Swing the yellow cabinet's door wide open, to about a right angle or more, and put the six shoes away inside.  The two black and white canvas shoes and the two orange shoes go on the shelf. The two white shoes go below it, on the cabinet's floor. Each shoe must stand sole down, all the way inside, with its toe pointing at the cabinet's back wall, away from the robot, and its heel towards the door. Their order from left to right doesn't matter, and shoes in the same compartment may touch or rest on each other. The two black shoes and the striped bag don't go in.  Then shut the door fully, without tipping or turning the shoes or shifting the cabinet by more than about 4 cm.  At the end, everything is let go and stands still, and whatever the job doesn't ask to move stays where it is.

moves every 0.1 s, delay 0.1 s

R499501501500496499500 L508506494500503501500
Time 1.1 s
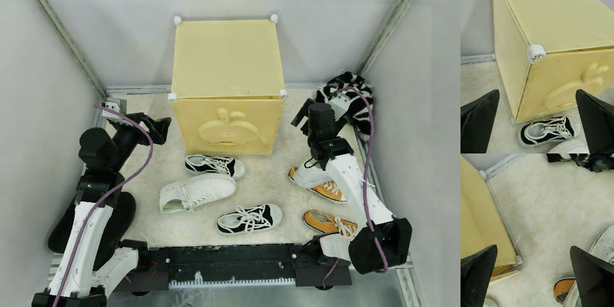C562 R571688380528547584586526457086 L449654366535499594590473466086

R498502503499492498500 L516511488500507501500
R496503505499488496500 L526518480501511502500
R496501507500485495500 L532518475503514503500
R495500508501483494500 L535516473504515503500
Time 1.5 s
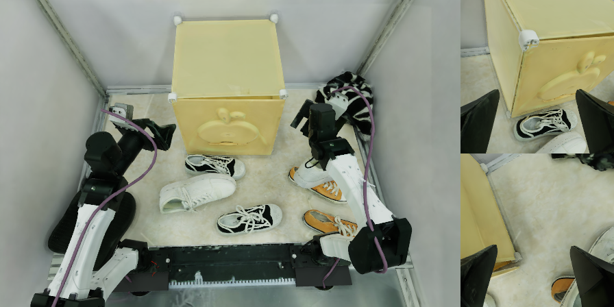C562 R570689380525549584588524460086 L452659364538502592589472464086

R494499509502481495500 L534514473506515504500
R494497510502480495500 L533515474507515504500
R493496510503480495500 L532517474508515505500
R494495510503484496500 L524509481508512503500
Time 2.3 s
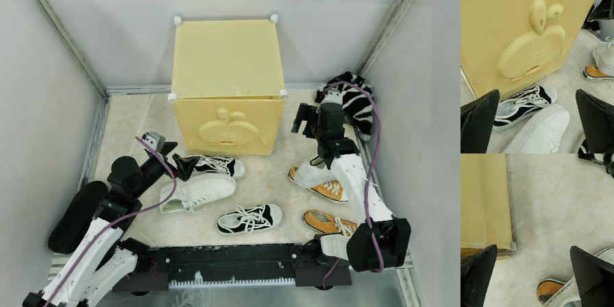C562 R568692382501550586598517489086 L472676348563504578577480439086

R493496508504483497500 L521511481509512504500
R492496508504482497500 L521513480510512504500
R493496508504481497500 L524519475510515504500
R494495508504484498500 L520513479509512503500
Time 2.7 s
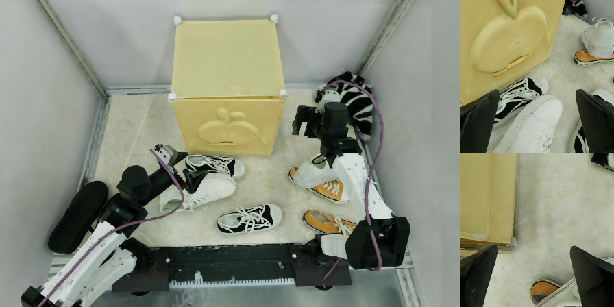C562 R567692382491551586599515501086 L478682343570505571571485431086

R493493507505483498500 L519512480509512503500
R492491507506482499500 L520512479510513502500
R492490507506480499500 L522519474510515503500
R493489507506484499500 L518514479508512502500
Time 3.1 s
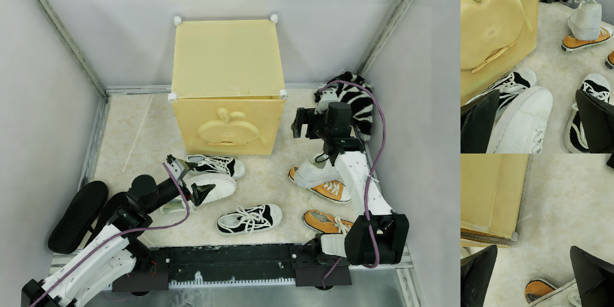C562 R566695382479552583598514517086 L485692335580506560561491421086

R492487507507483500500 L517512478508512502500
R491485507508482500500 L517512477508513501500
R492484507508480500500 L519520472507515502500
R493484508508483500500 L515515477506513502500
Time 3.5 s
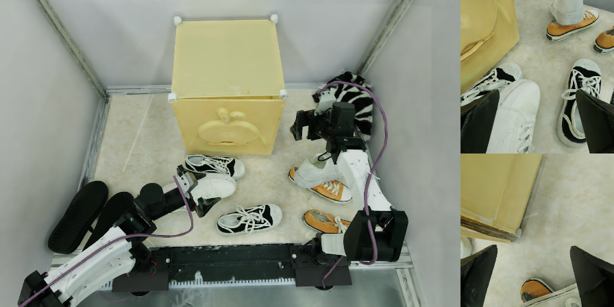C562 R565696381467551579594515530086 L490700327586508550551496414086

R492483508509482501500 L514513476506513501500
R491483506509482502500 L514514475505513501500
R492482506509480502500 L516523469504516502500
R494482507509483501500 L513519475503513502500
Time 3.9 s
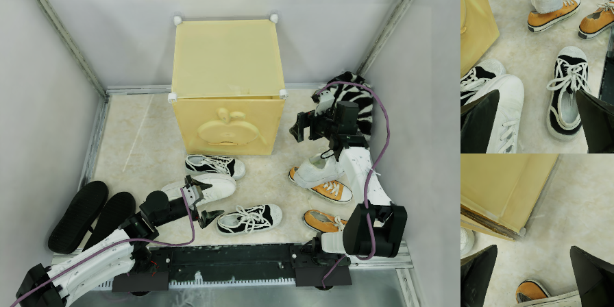C562 R564697381457550575590515541086 L493705321591509541542498409086

R493482506510481502500 L513519476503513502500
R492484504511480503500 L513519476503512501500
R492485504510480503500 L514520475503513500500
R493485505512477504500 L513521483503510500500
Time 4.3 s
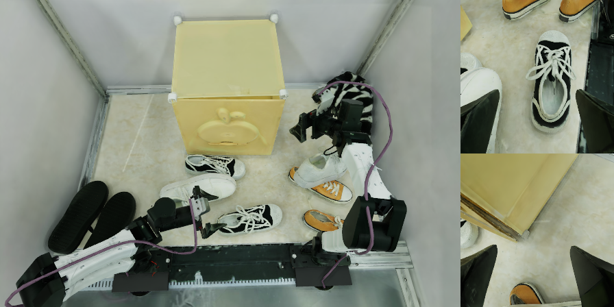C562 R563696382444545570582515556086 L497716312595515528529499404086

R492483506515474505500 L513515493504506498500
R493483504514479505500 L511503498505503495500
R494485503515478506500 L509494499505503494500
R493484503518477506500 L506486500506502493500
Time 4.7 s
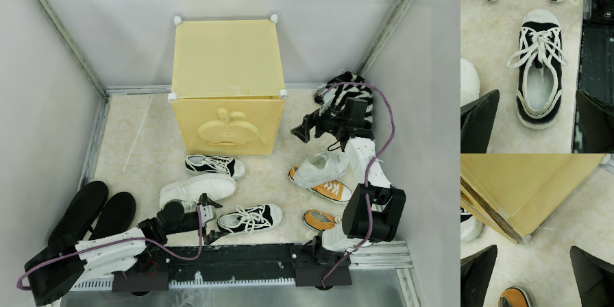C562 R563697383431538561570514570086 L499726308595521522523497403086

R491484508519477506500 L506482501506501493500
R489484511519480506500 L504486500505501495500
R488482511517484504500 L503490500504501496500
R488479510515489503500 L503491500503501497500
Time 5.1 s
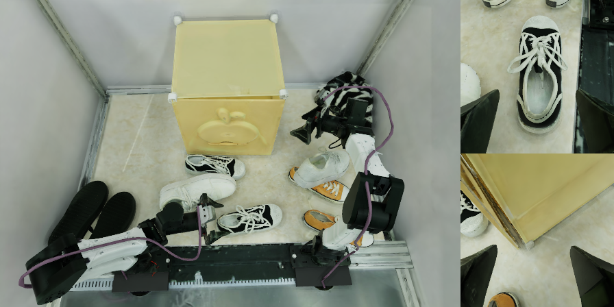C562 R562698384421530553558512580086 L500725308596518522523498403086

R488479510512492502500 L502492500503501498500
R489480510510494501500 L502493500503501498500
R487483510508495501500 L502493500503501498500
R486485509506495502500 L502494500503501498500
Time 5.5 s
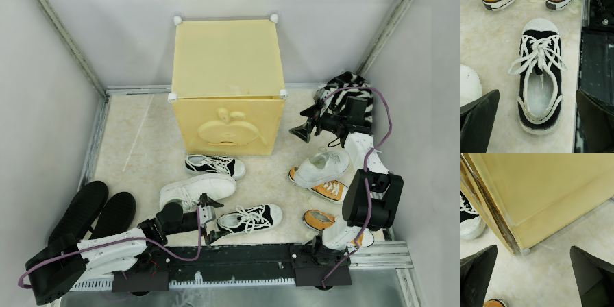C562 R560697386417525551554506584086 L500724308596517522523499403086

R488485509505496502500 L502494500503501498500
R492487508504497502500 L502494500503501498500
R495487506504498501500 L502494500503501498500
R496487506504498501500 L502494500503501498500
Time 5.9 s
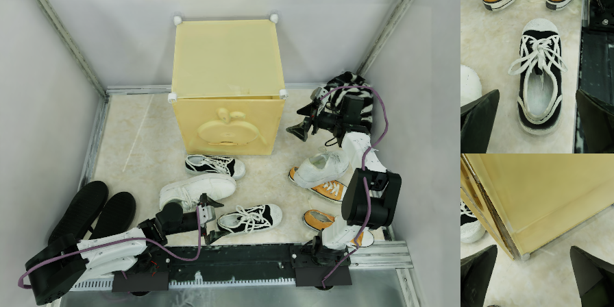C562 R558697387416523550552505585086 L500724308596516523523499403086

R496487505504498501500 L502495500
R496487505504498501500 L502496499
R496487505504498501500 L501497499
R496487505504497501500 L501498499
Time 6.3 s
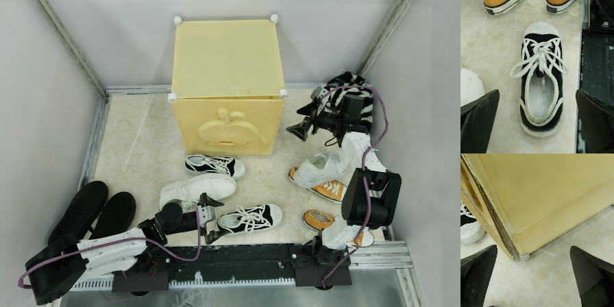C562 R558696387416523550552505585086 L501722309596515523523501403086

R496488504504497501500
R496488504504497501500
R496488504503497501500
R496488504503497501500
R496488504504497501500
R496489503503497501500
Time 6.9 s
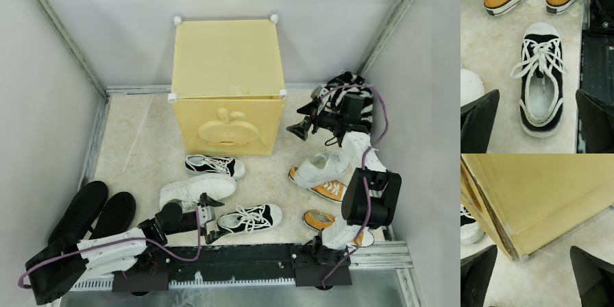C562 R558696387416523550552505585086 L501722309596514523523501403086

R495490503503497501500
R495490503503497501500
R496490503503497501500
R496490503503497501500
R495490503503497501500
R495490503503497501500
R495490503503497501500
R496490503503497501500
R496490503503497501500
R496490502503498501500
R496491501502498501500
R496492501502498501500
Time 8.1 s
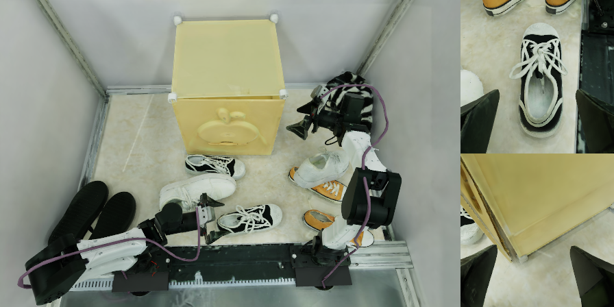C562 R558695388416523550552504585086 L501722309596514522522501403086

R496492501502498501500
R496492501502498501500
R496492501502498501500
R497492501502498501500
R497492501502498501500
R498493501502498501500
R498495501
R498495501
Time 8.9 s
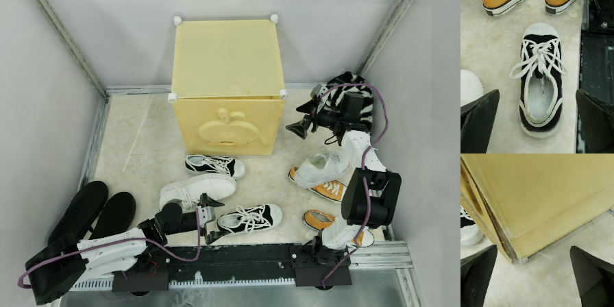C562 R557695388416522549551504586086 L501722308596514522522501402086

R499495501
R499496501
R499497501
R499497500
R499497500
R499497500
R499497500
R499497500
R499497501
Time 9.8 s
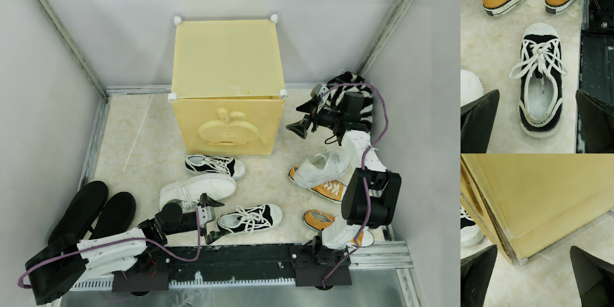C562 R557694388416522549551503586086 L501722308596514522522501402086

R499498501
hold
hold
hold
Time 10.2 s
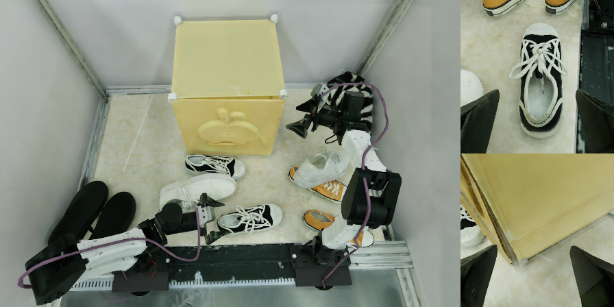C562 R557693388415521549550503586086 L501722308596514522522501402086

R493499503
R486498507
R482497507 L503508500499500502500
R482498508 L507515501498500503500
R487499508501503499500 L511524502498500504500
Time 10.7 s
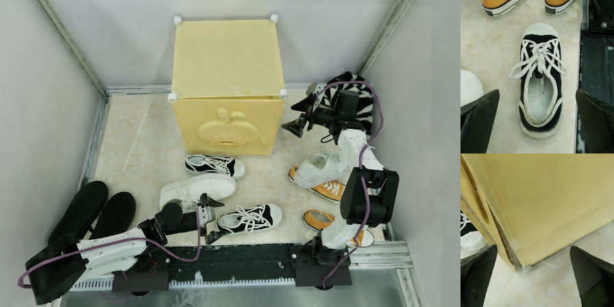C562 R552693388413520545547504588086 L501722308597514522522501402086

R489500507501504498500 L512529504497499505500
R495502506500505498500 L514526506498498503500
R499504505499505498500 L515519507500497501500
R504505504499505498500 L517513509501497499500
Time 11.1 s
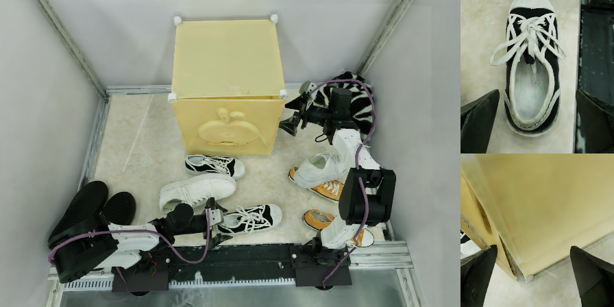C562 R547691389413519545546503589086 L503736307595526518519497402086

R505505503499505498500 L518513510501496499500
R505505503500504498500 L518510511501496498500
R505505503500504498500 L515513509500497500500
R505505502500504498500 L509508507499497499500
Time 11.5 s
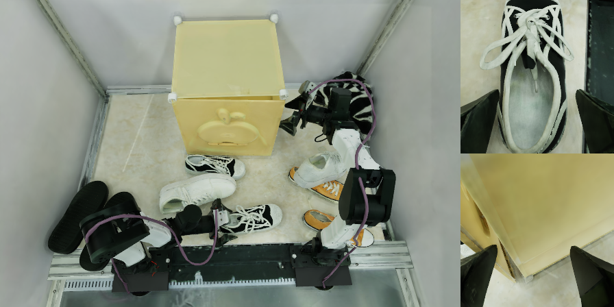C562 R547691390413519546547503588086 L507741308594528518520498402086

R505505502499504498500 L507500506500497498500
R505505502499504498500 L505494505500497497500
R505505502499504498500 L504494504500497497500
R505505502499504498500 L503495504499497498500
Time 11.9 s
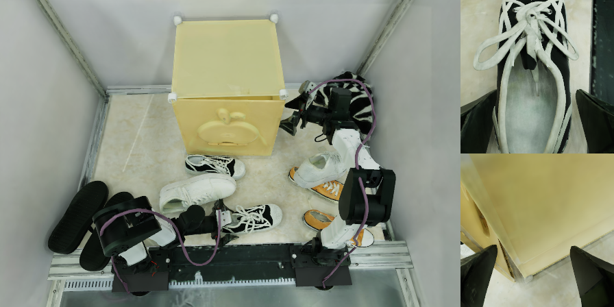C562 R547691390413519546547503588086 L509745308594530519520498402086

R505505502499504498500 L503495504499497498500
R504505501499503499500 L503496504499498498460
R503504500 L503496504499498498460
R502503499 L503496503499498498460
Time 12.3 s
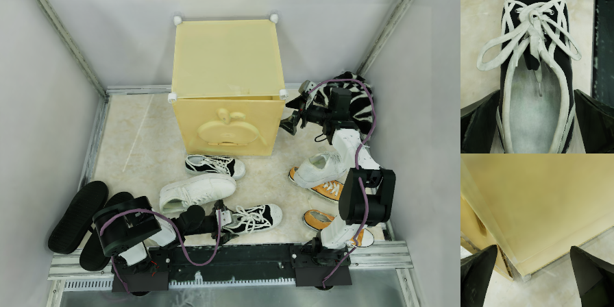C562 R548692391414520548549503587086 L509744309593530520521499402079

R502503499 L503496503499498498460
R501503499 L503496503499498498460
R501503498 L503496503499498498490
R501503498 L502484505499498496490
R501503498 L501473506499498495490
R501503498 L499459508500498493490
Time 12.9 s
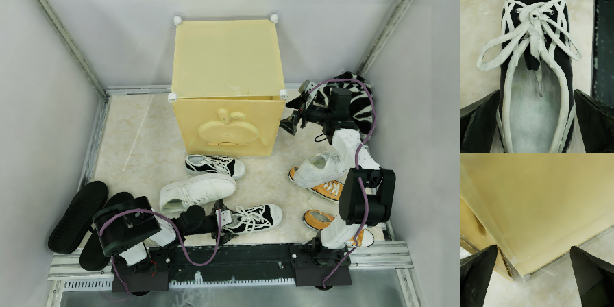C562 R548692391415521548549502587086 L508744309593530520521498402080

R501503498 L500446510501499491490
R501503498 L502449512502499490490
R501503498 L501450515501498490490
L499453516500497491490
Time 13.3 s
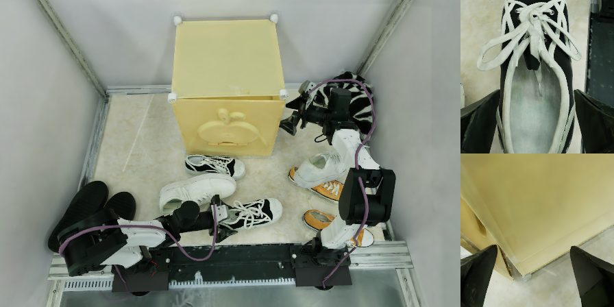C562 R548692390415521548549503587086 L507734310594526521523497403080

L497453517500497492490
R500498500 L496444520501496490490
R500498500 L497439521502497490490
R500498500 L496439521502497490490
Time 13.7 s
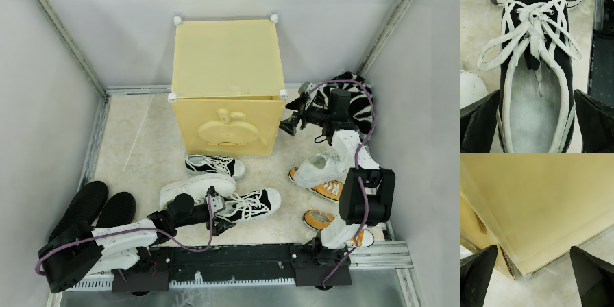C562 R548693390415521548549504587086 L505723315594522526528495404080

R500498500 L497451516502498492490
L496453515502500493490
L494452515501500494490
L492444519502500493490
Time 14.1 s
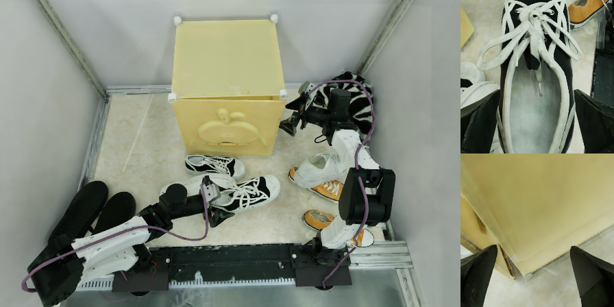C562 R548693390415521548549504587086 L503712320594519529531494405080

L494446515504500492490
L494444513505502492490
L492446512504503493490
L489443515504502494490
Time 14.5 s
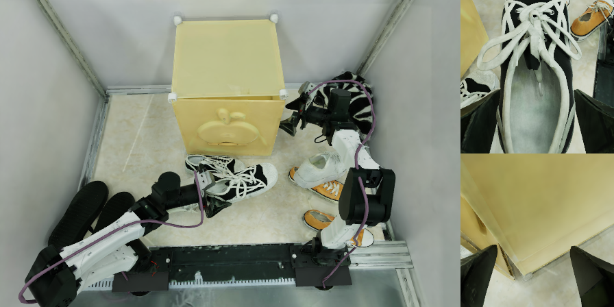C562 R548693390415521548549504587086 L500701325593517531533492406080

L491449513505502494490
L491448511506502494490
L490448509506503495490
L486443512506503495490
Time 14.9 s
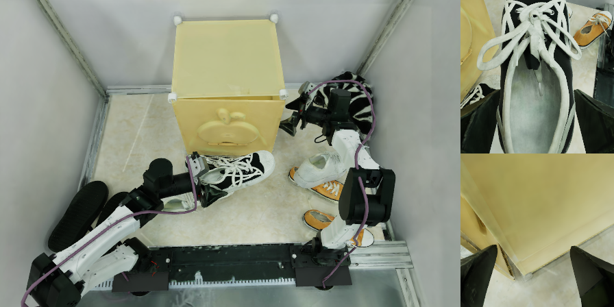C562 R548693390415521548549504587086 L497691330593515532534490406080

L489448511507502495490
L489450511507502496490
L489455510506503498490
L486452513505502498490
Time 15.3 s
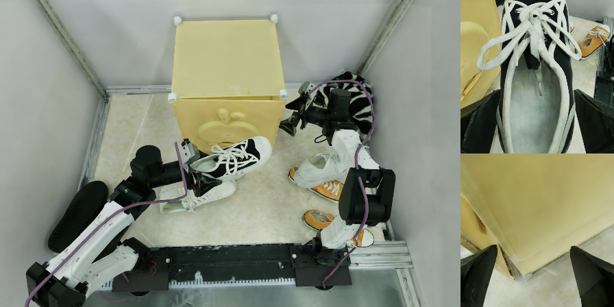C562 R548693390415521548549504587086 L493678334593512534535491407080

L487457513506501498490
L486456510507501498490
L486457508506501498490
L483452511506500498490
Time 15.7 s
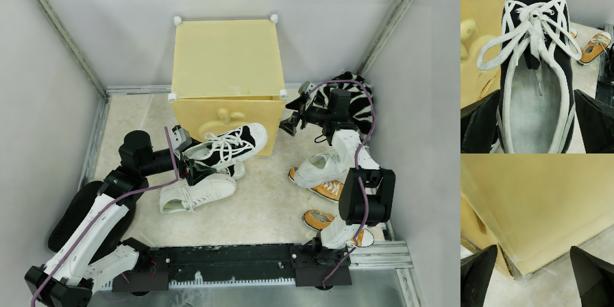C562 R548693390415521548549504587086 L489668339593512535536491407080

L486458510506499498490
L486458509506498499490
L485458507505497499490
L481453510505495499490
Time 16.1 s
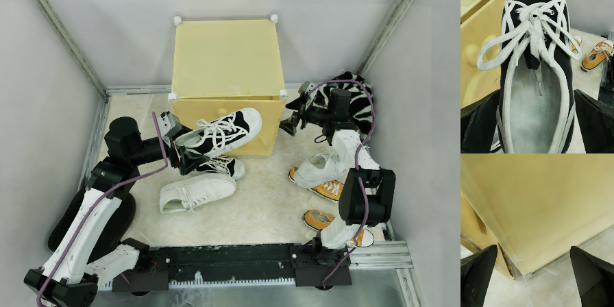C562 R548693390415521548549503587086 L485657343592510539540492409080

L484460509506496499490
L485463506505495499490
L487469503504495500490
L486469504504494500490
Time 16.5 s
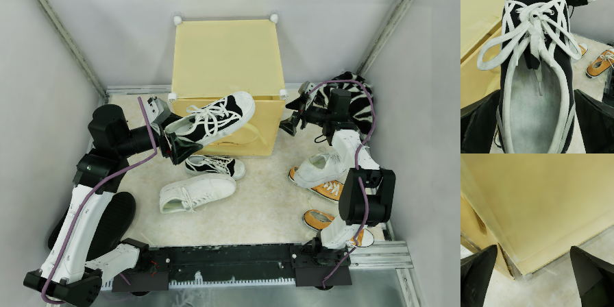C562 R548693390415521548549503587086 L481647345589509544545493411080

L485469505505493499490
L486473506505493499490
L488479506504494499490
L490481506504494500490
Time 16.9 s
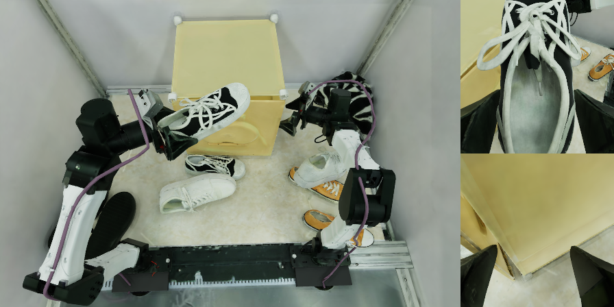C562 R548693390415521548549503587086 L478640346587509548549494413080

L491482506504494499490
L491480505504494499490
L491479504505494499490
L490478504505494499490
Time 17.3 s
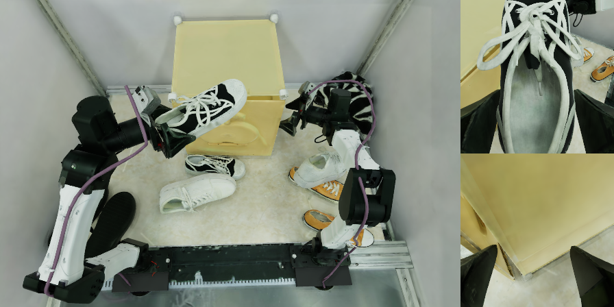C562 R548693390415521548549503587086 L476638347585510551552493415080

L491479504505495498490
L492483504505496498490
L494486505504497498490
L495487504504497499490
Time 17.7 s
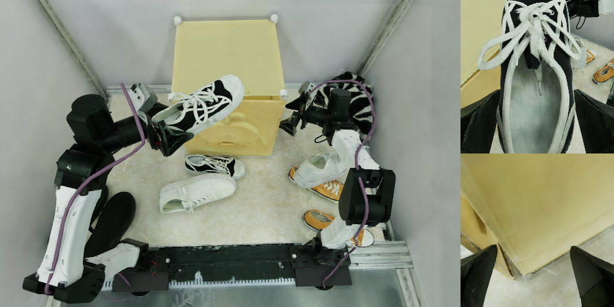C562 R548693390415521548549503587086 L475636347584510554554494416080

L496486504505497498490
L495485504505497498490
L496485503506498498490
L496485502506498498490
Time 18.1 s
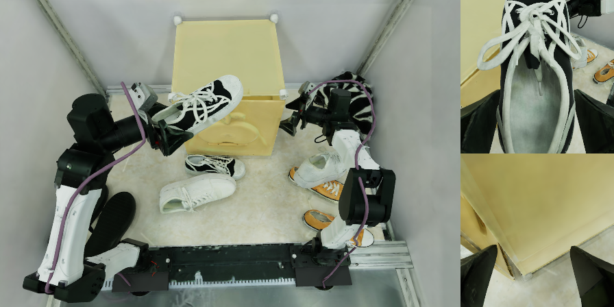C562 R548693390415521548549503587086 L475637347583511554555493417080

L496485502506498498490
L496485502506498498490
L496485502506499498490
L496485502506499498490
L497485502506499498490
L498485501506499498490
L498485501506499498490
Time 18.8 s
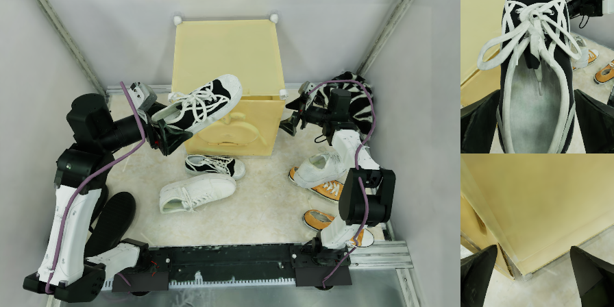C562 R548693390415521548549503587086 L474637348583511555556493417080

L498485501506499498490
L498477507506499498490
L498468514506499498490
L498471528506493499490
L497483540504488499490
L497496535502487500490
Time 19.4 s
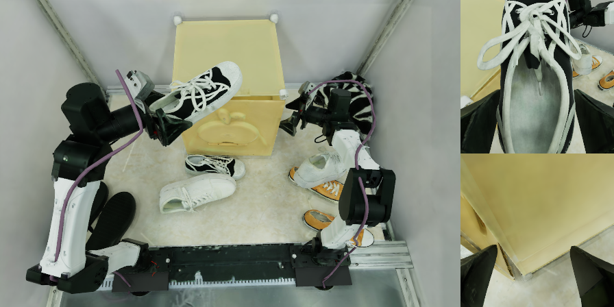C562 R548693390415521548549503587086 L474630351582508556557495418080

L496500540502484499490
L497496543505481499490
L499492540507482498490
L498492545507480498490
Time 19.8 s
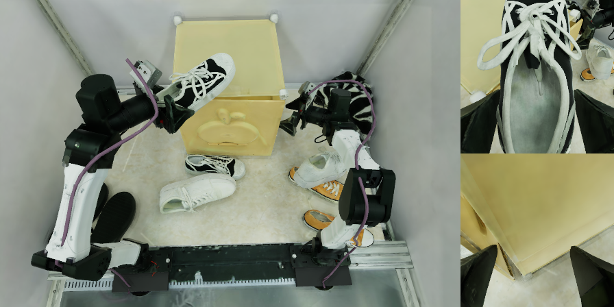C562 R548693390415521548549503587086 L473635363572514568569493428080

L497495550507479498490
L496494548507479498490
L496493550508478498490
L495490549509478498490
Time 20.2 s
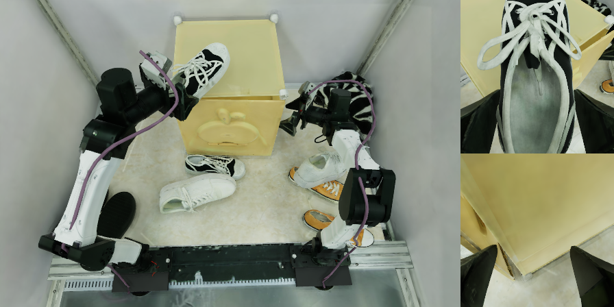C562 R548693390415521548549503587086 L473640376559517579580495441080

L495485545510479497490
L495482546510479497490
L494478547511478497490
L495473540512481496490
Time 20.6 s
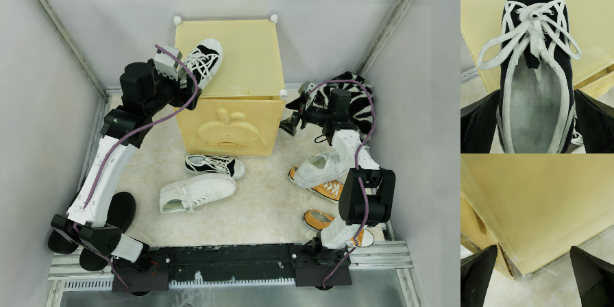C562 R548693390415521548549503587086 L473647389543521588590497456080

L495477533511484496490
L495482527508488497490
L497485522506491497490
L500489520505494497490
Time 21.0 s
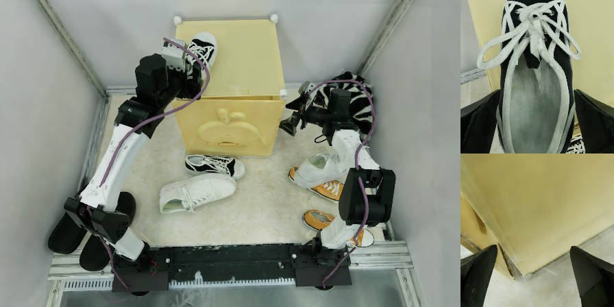C562 R548693390415521548549503587086 L472651399531522592595499468080

L501496516502496498490
L501500514500497499490
L501500513500497499490
L500501513499497499490
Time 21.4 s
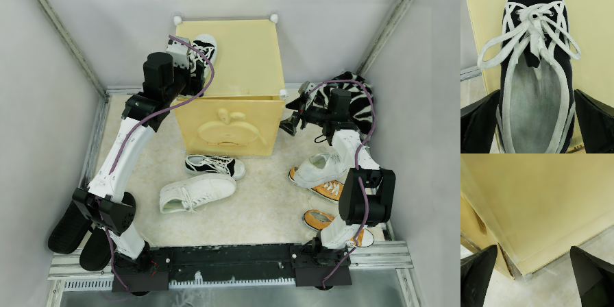C562 R548693390415521548549503587086 L473655404529525592596499471080

L499501510
L498500508
L497500505
L497500504
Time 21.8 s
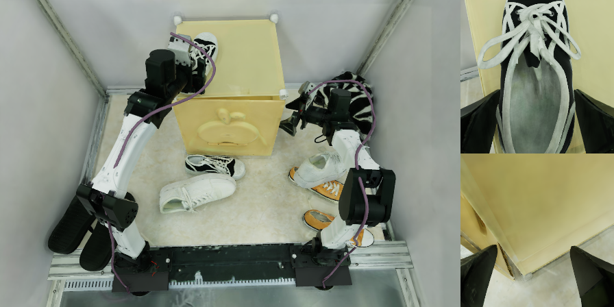C562 R548693390415521548549503587086 L473655405528526592596498471080

L497501504500498500514
L497501504500498500507
L497501503500498500507
L498502503
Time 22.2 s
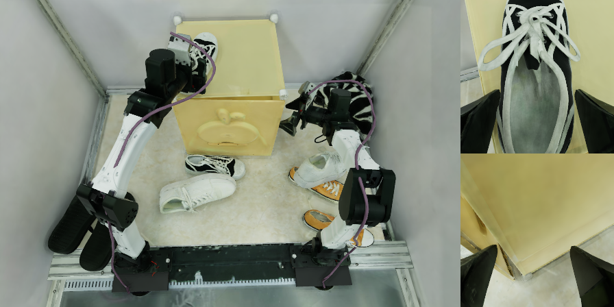C562 R548693390415521548549503587086 L473654406528525592596498471084

L495500493
L492495484
L488489472
L485482459
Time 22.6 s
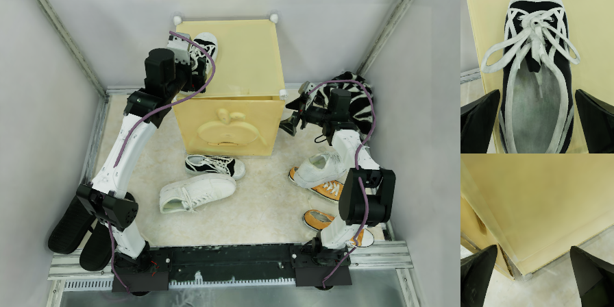C562 R548693390415521548549503587086 L473653405528524593596498472085

L485481457
L486487452497500503500
L487500453495500505500
L490515461492499507500
